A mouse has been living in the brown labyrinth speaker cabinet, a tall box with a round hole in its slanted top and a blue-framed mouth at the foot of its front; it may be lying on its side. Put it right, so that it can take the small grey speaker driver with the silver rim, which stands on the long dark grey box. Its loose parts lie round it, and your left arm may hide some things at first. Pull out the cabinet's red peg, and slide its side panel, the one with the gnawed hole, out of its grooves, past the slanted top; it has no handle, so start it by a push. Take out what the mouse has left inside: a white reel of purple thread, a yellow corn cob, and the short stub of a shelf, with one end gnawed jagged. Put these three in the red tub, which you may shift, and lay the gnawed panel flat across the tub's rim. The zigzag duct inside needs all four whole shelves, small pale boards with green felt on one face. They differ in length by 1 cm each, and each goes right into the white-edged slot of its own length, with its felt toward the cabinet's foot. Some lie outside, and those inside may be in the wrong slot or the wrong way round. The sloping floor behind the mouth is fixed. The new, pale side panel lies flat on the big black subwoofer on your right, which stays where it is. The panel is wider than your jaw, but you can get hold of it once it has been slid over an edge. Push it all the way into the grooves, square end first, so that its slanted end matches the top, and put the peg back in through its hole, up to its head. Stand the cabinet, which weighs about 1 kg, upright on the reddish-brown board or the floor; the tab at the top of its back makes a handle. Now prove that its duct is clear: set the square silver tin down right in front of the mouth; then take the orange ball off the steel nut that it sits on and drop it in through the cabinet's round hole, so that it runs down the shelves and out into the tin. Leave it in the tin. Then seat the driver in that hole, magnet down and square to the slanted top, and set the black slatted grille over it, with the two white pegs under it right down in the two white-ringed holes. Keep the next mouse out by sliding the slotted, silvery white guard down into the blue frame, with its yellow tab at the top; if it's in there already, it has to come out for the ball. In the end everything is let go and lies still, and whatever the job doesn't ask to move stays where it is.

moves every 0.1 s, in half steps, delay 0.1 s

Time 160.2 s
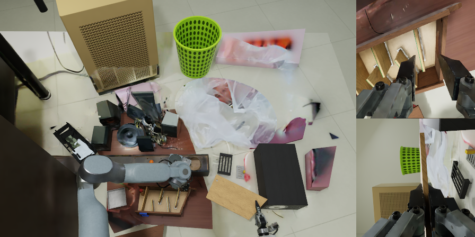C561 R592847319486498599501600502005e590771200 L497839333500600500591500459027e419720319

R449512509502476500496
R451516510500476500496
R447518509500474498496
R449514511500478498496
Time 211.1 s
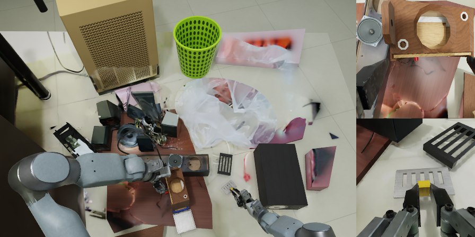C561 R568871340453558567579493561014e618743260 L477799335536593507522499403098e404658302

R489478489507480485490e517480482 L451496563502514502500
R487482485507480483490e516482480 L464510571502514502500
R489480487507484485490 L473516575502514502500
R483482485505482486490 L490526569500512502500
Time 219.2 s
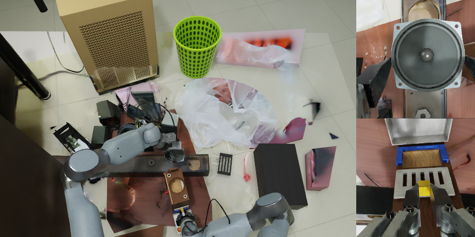C561 R498852309485583554403499475014e588753290 L494821374537593505503504400082e410705318

L522446478502498500490e492456497
L520442474504496502490e493444495
L524428472506496501490
L516452476
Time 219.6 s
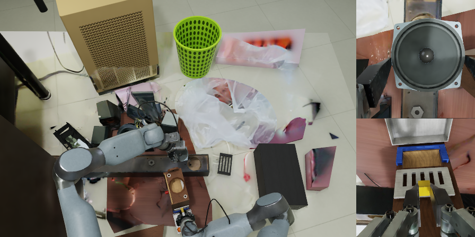C561 R498852309485583554403499475014e588753290 L498810370536593508506506400082e407696317

L518452476504500502490
L520442474504496504490e507434493
L529426469506496501490e513418491
L516450478506500503490
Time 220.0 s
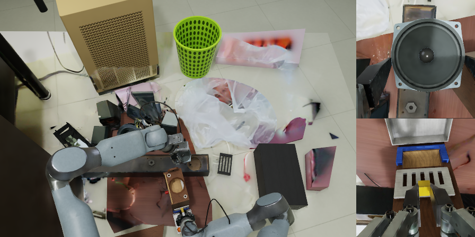C561 R498852309485583554403499475014e588753290 L502799365535593512509509401082e406687315

L509458469504498504490
L512454459504496504490e511438485
L522436452506496503490e516420480
L511456471506500503490
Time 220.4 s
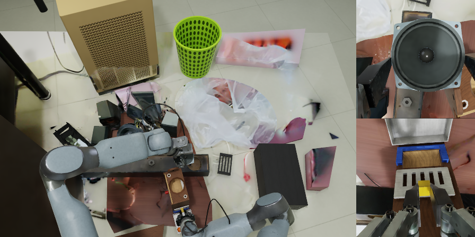C561 R498852309485583554403499475014e588753290 L504790359532593516513512402082e407677313

L498484456508498503490
L491498439512492503490e498460482
L492496414512494503490e506448479
L493498444508498503490
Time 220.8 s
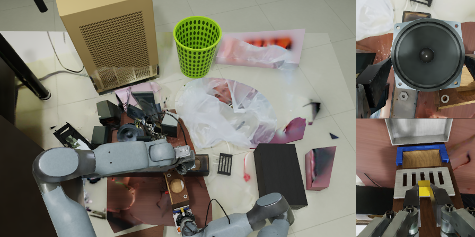C561 R498852309485583554403499475014e588753290 L504787349530592525517520404082e408669310

L485516449506498503490
L479528450510494501490e518474494
L476540428508496501490e530470497
L477530448507498505490
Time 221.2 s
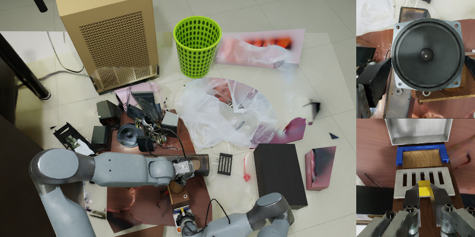C561 R498852309485583554403499475014e588753290 L501791339528591532521526406082e410665309

L478528454506498503490
L482528457508496501490e527496508
L479534448504496502490e531496509
L482526459506498501490
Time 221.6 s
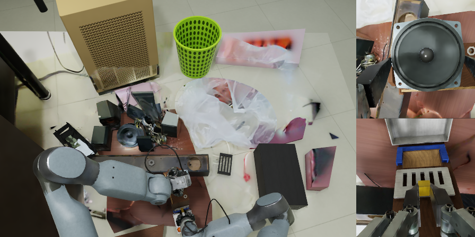C561 R498852309485583554403499475014e588753290 L497797331526589537523532408082e414664310

L485520469
L490516473500500502490
L495516488
L498516498
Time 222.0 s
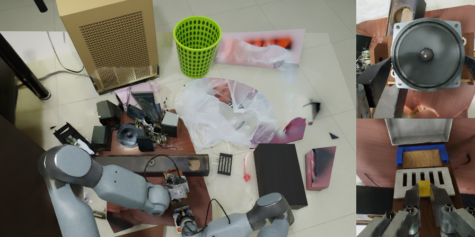C561 R498852309485583554403499475014e588753290 L495800327525589539523533409082e416666312

L496518502
L497516506
L496516504
L496514504502498500490
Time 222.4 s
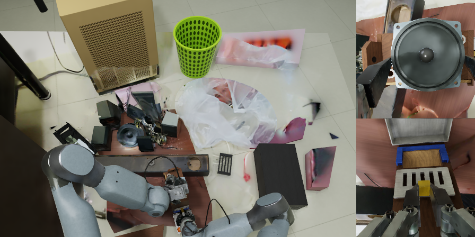C561 R498852309485583554403499475014e588753290 L494803327525589538523533409082e416668313

L496510504e495518507
L498506502e494514505
hold
L502498504
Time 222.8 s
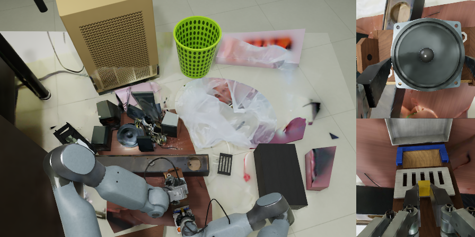C561 R498852309485583554403499475014e588753290 L494805327525589539524533409082e416671314

L502498504
hold
L500498504
hold
R498504504498498498490
R497508508494498499490
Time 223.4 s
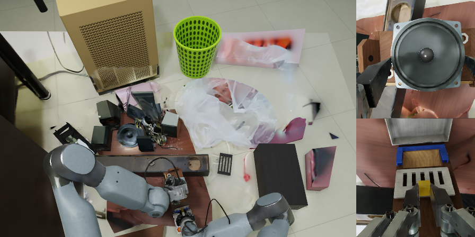C561 R498852308486583553403500474014e588753290 L494805328525589539524534409082e416671314

R495506516494498501490
R499504516
R503506510
R505510506
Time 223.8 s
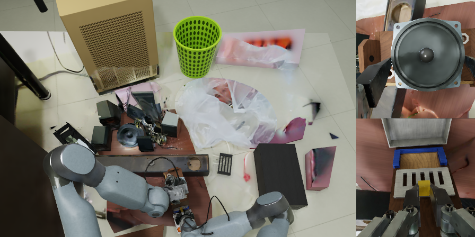C561 R497854310485585550404498473014e588753291 L494804328525588539524534409082e416671314

R502510504
R500510504
R500510504
R500510504
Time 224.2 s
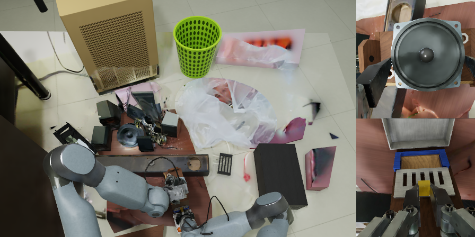C561 R497856310485585550404499474014e588753290 L494804328525588539524534409082e416671314

R500510502
R500500500
R500500500
hold
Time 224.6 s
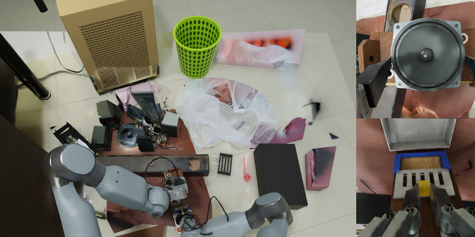C561 R497857310485585551404499474014e587754290 L494804328525588539524534409082e416670314

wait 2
R500506500
R500512500
R500516500498500498490
R500516500
R500514498
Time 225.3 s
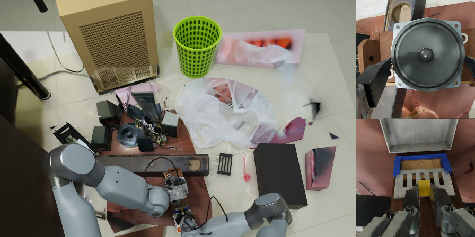C561 R497859310486585550404499474014e587754290 L494804328525588539524534409082e416670314

R500514498
R500516498
R502516498
R502516498498500498490
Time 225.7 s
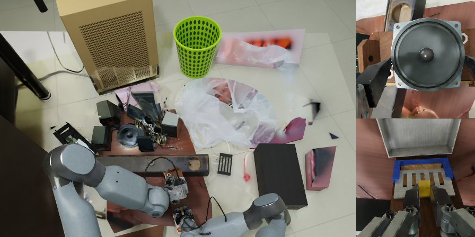C561 R497862310486585550404499474014e586755290 L494804328525588539524534409082e416670314

R502514498
R500512498
R502512498
R502512498
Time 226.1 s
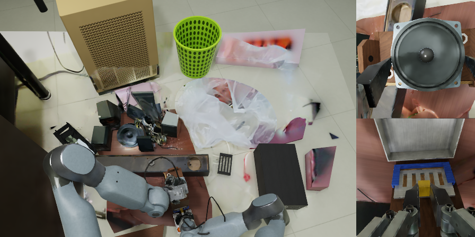C561 R497864310486586550404500474014e585756290 L494804328525588539524534409082e416670314

R502512498
R502508498
R502504498
R502502498
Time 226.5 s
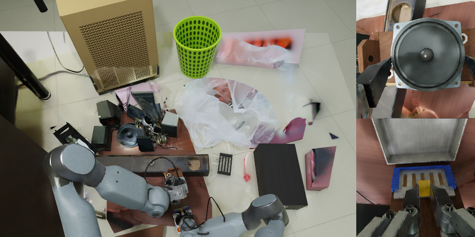C561 R497865310486586550404500474014e585757289 L494804328525588539524534409082e416671314

R502502498
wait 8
L500506500
L498510502502500500490
L494514503
L494516503
L494516503502500500490
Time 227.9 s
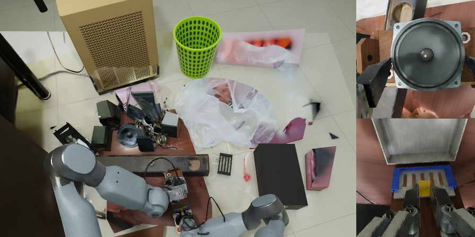C561 R497865310486586550404500474014e585757289 L493806329525588540524535409082e416672315

L496514502
L496516500e495522507
L498516504e493524507
L500516504
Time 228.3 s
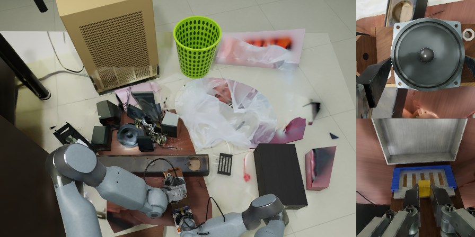C561 R497865310486586550404500474014e585757289 L492809329525588541524535410082e416675315

L502512504
L502512504
L500514504
L500514502
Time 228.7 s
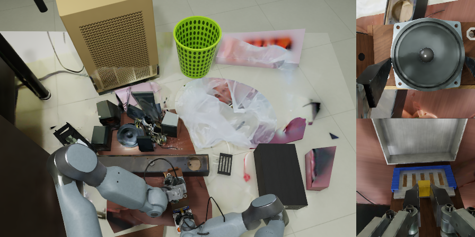C561 R497865310486586550404500474014e585757289 L492812331525587541525536410082e415678316

L500512500
L500510500
L500510500e494516503
L500510500e494518503
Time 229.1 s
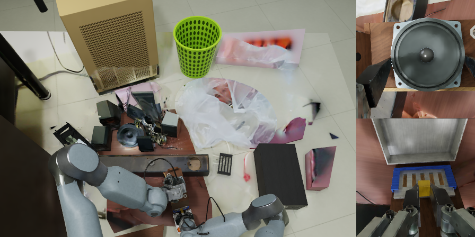C561 R497865310486586550404500474014e585757289 L492814331525587541524536410082e415679317

L500510500
L500500500
hold
L500498500
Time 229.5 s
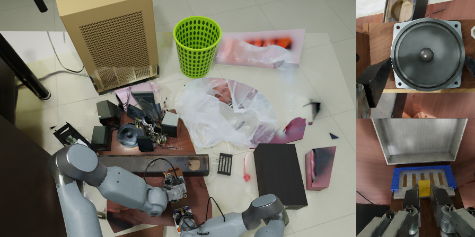C561 R497865310486586550404500474014e585757289 L492814331526587541524536410082e414680317

hold
hold
hold
R500502498500500500521 L502500500502500500516
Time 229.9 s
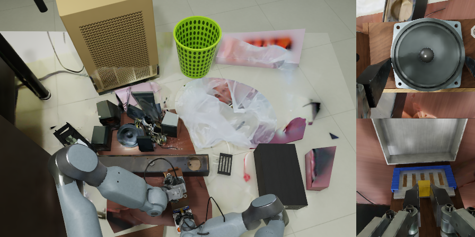C561 R497865310486586550404500474014e585757289 L492814331525588541524535410082e414680317

R500502498500500500521 L502500500502500500516
R498498502500500500518 L502500498500500500513
R497494510502502500506 L501500494
R495492510 L501502494
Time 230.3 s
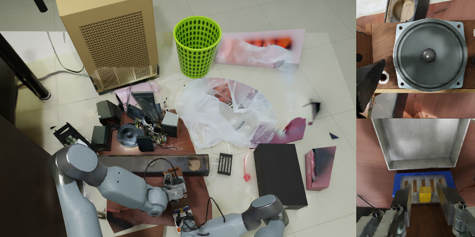C561 R498866309487586549404500474033e584757289 L492813332525587542525536410096e414680317

R493492511 L500502496
R493492511 L499502494
R493492511 L500502496
R493492511 L500502496
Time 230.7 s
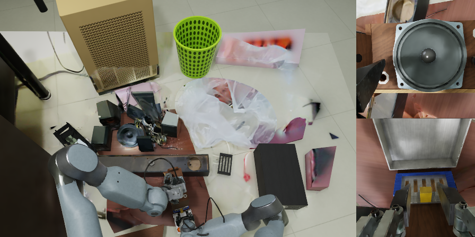C561 R498866309487586549403501474034e584757289 L492813332525587542525536410096e414680317

R497494508 L500502496
R499496506 L500502496
R498498504 L500502496
R515464489498502502500 L492476483
R534432473496504502500 L485450471
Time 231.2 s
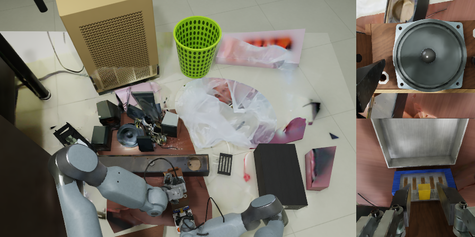C561 R498864308487586549403500475034e587756289 L492812331525588542525536410096e413678316

R551450489490510503500 L485442471
R559484509484512503500 L488450477
R571502530486514501500 L488456479
R549500528492510501500 L493470485
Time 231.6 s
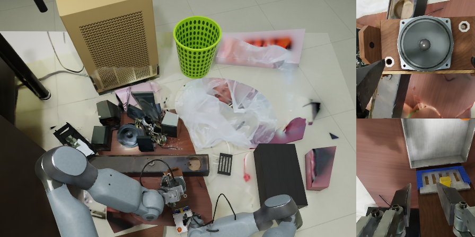C561 R510859307490591541402497483034e596749287 L489802326525587542525536410096e409672312

R546500526490510501500 L499486492e505476491
R559504529486514501500 Le512482497
R576504541488516499500e544470474
R551502534492510499500e528484479 L498502498
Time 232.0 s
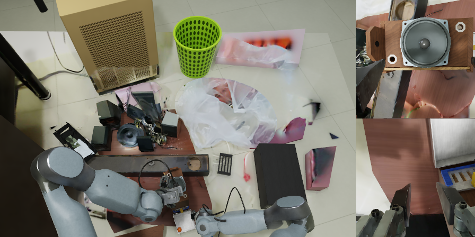C561 R521860311492594533401495491034e604743284 L489800326525587542525536410096e409669311

R547502534496508500540 L498502496
R552506538496506500540
R571508548498506498540
R546502540500504498533
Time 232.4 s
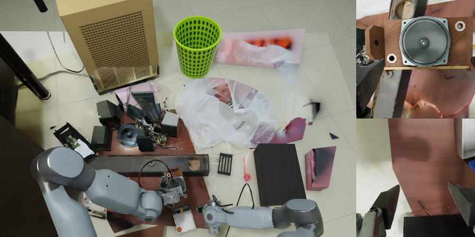C561 R531862318493595530400494495074e609740281 L489800325525587542524536410096e409668310

R544504542498504498522
R545504550498504500512
R560504567500508498500
R542502546 Le508492499
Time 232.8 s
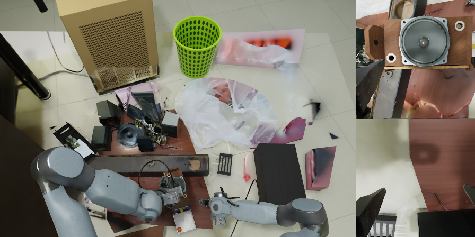C561 R540863326495596528400495498096e611737280 L489800325525587542524536410096e410668310

R535502551498506498500 Le508490499
R535506559496508498500
R541504581498510498500
R527502558498508500500e494504505
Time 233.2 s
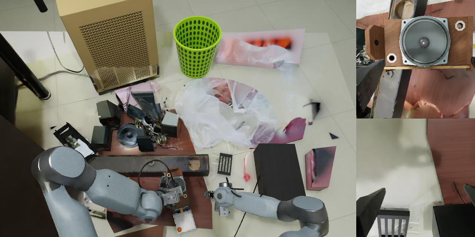C561 R546865335497597525400496503096e610736282 L489800325525587542524536410096e410667310

R527502556498508498500e491508507
R529508558496508498500
R536508571496510498500
R529502558498508498500
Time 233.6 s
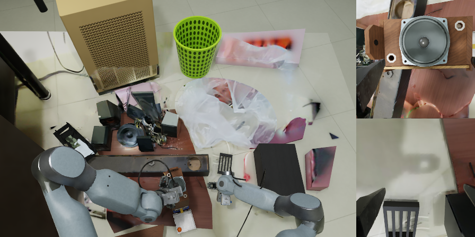C561 R551867346498598521400497508096e607737285 L489800325525587542524536410096e411667310

R527500560500508498500
R528506562496508498500
R535504573496510498500
R529500560500508498500
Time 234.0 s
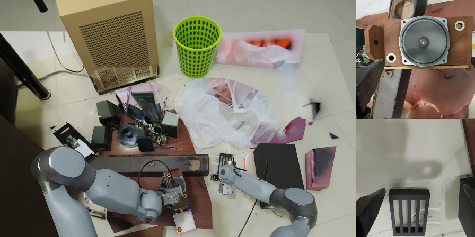C561 R556868357500598518401498513096e603738289 L489800325525587542524536410096e411667310

R526500548500506498500
R520502540498506500500
R520500542498506500500
R519498536
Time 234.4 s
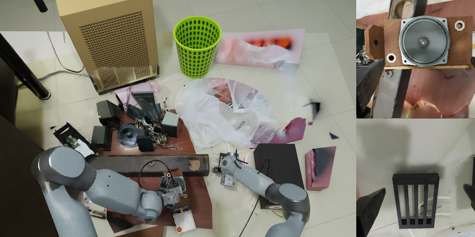C561 R560869364501599517401498517096e598739292 L489800325525587542524536410096e411667310

R513498529500504498500
R510498523
R506498520
R510498519500502500500
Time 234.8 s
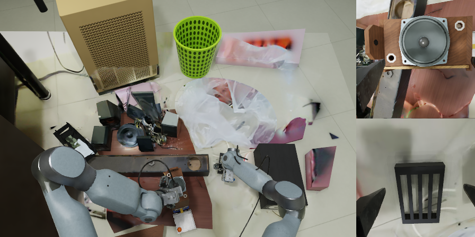C561 R562870368502599516402499519096e595739294 L489800325525587542524536410096e411667310

R508498521
R508498521500504500500
R505496516e487490515
R503496510e493488513
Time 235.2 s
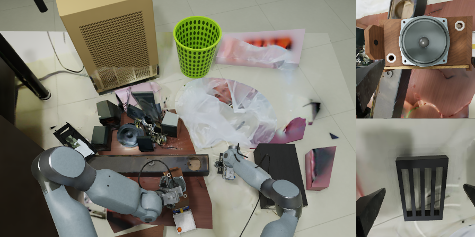C561 R563870370502599515402499521096e594739296 L489800325525587542524536410096e411667310

R505496506
R502496504
R500496504
R500496504
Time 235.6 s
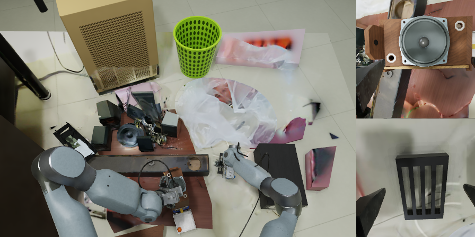C561 R564869371503599516402500521096e592739297 L489800325525587542524536410096e410667310

R500498502
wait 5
R500514504 L488494527
R501530506 L477488554
R504542504 L467480581
R508530497 L477486556
R510528497 L477486554
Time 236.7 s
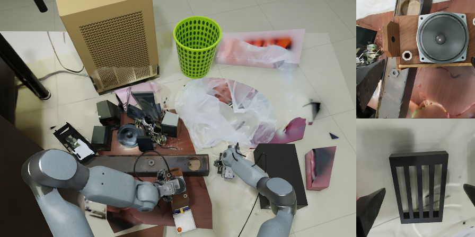C561 R563875373502599516402499521096e588742298 L485798335526587541524535410096e406663306

R506534501 L473486559
R504544500e459522512 L465480581
R506530497e471512511 L477488556e495482486
R512514499498500496466 L477488554e499482488
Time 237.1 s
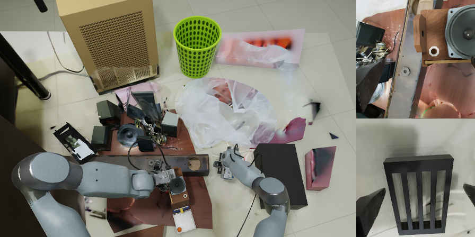C561 R563881373502599516402499520096e584744299 L480796345525587541524536410096e403661303

R508504499498500498466 L473486559
R500502498500500500474 L467480579
R500502498500500500485 L477486556
R502502496500500500485 L477486552
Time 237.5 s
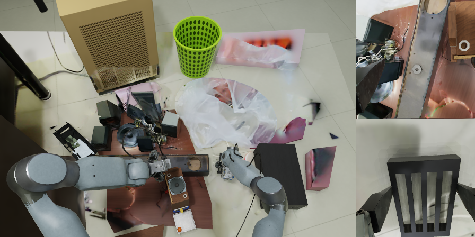C561 R564881373503599516402500521078e583744300 L476794355525588541524535410096e402658301

R502502496500500500485 L473484561
L465478579
Re495494507 L477486554
Re493492509 L477486552
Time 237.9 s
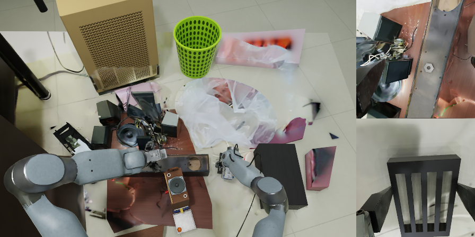C561 R564881373503599516402499521078e583744300 L471791365525588541524536410096e401658300

R502502496 L473486561
L465480579
L477486554
R495474492 L488496523
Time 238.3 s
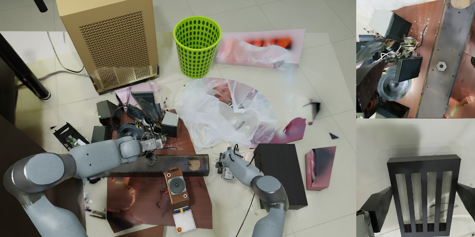C561 R564881373503599516402499521078e585741300 L467788376525587541525536410096e401658300

R489444487500498498490 L498502504
R483424491
R480450500
R473458488502496498490
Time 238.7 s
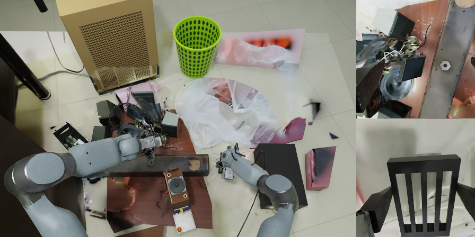C561 R562870371504599516402501520078e591735300 L467788376525587541525536410096e401658300

R471450472501494494490
R459438468501492494490
R468458481502494498490
R468460479502494498490
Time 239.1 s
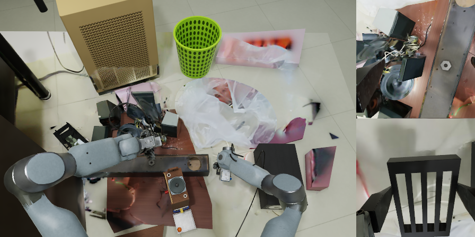C561 R557861366507598517401505516078e596730299 L467788376525587542525536410096e401658301

R473450472503494494490
R461438467503492494490
R470460477502494498490
R472460478502494498490
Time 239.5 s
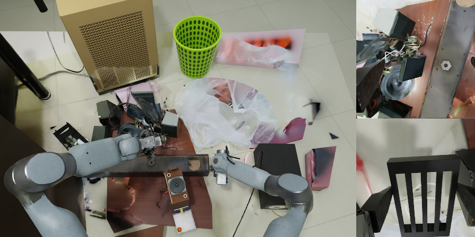C561 R551852361510598519401508513078e598725298 L467788376525587542525536410096e401658301

R475450472501494494490
R461438467501492494490
R472460480502494498490
R474460480504494498490
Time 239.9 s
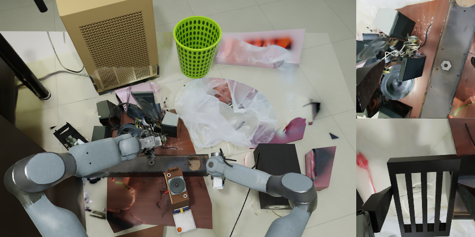C561 R547843355514597520401512509078e600721299 L467788376525587542525536410096e401658301

R475452472503496494490
R461442463503492494490
R470460477502494498490
R470462475504492502490
